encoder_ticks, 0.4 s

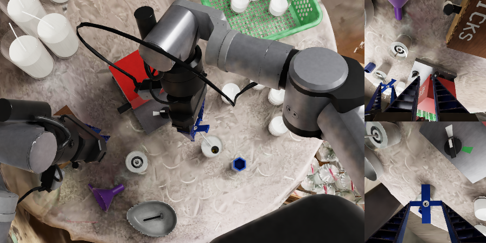R joints -77 -20 67 -44 -91 93 -100, 336 -70 100, -40 8 -91, 67 -65 -36, 60. L joints -42 45 -31 -94 70 81 -70, 396 126 131, 3 -34 -94, 86 49 -15, 25. Camera 184 30 1044, 18 -8 -98, -41 -91 0
1173,1825,2816,1543,1013,3107,915,60,1575,2557,1699,982,2839,2974,1257,25

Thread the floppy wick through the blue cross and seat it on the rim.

1168,1815,2845,1524,994,3095,923,53,1575,2557,1699,982,2839,2974,1257,26
